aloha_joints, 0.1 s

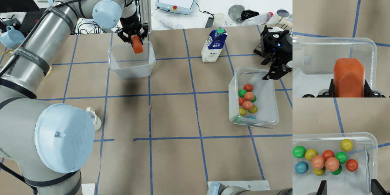R joints 64 -83 99 -107 -90 -104, 538 -484 217, 0 0 -100, 98 -21 0, 71. L joints -103 -131 -52 -84 83 -20, 725 45 215, 1 -12 -99, 13 -98 12, 43. Camera 176 -21 795, 41 4 -91, -2 -100 -5
[-1.793, -2.280, -0.914, -1.472, 1.457, -0.357, 0.49, 1.121, -1.443, 1.725, -1.874, -1.572, -1.813, 0.82]

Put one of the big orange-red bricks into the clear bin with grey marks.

[-1.791, -2.275, -0.998, -1.394, 1.457, -0.355, 0.03, 1.121, -1.443, 1.725, -1.874, -1.572, -1.813, 0.81]
